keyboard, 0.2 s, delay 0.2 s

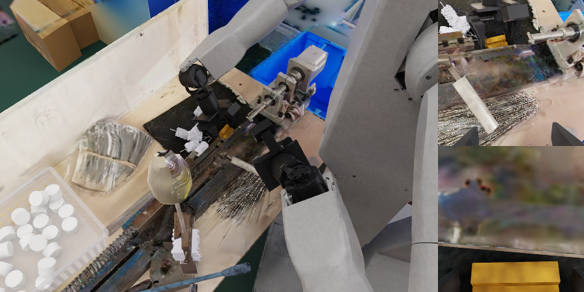R 20 913 683, 46 82 -35, -60 0 -80, 75. L 113 686 453, -20 62 76, 84 -29 46, 50. Camera 893, 0 82 57, 100 0 0

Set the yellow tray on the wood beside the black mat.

R> x55 L> z2
